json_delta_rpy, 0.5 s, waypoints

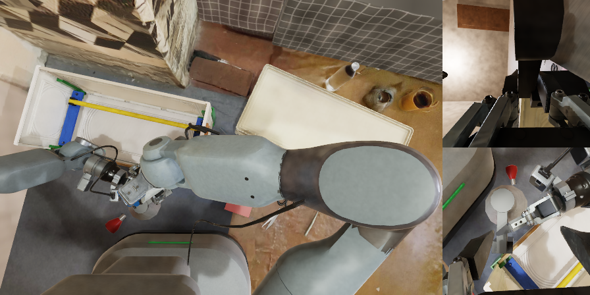R 248 46 398, -22 43 -87, 78 61 11, 81. L 214 31 299, -46 -88 -12, -5 16 -99, 20. Camera 303 -199 1137, 9 2 -100, 0 -100 -2

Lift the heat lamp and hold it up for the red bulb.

{"right": {"position": {"x": -48.0, "y": 15.3, "z": -22.6}, "rotation": {"roll": -5.2, "pitch": -5.4, "yaw": 24.1}, "grip": 0.79}, "left": {"position": {"x": 0.8, "y": 0.2, "z": 0.5}, "rotation": {"roll": 0.0, "pitch": 0.1, "yaw": 0.1}, "grip": 0.00}}
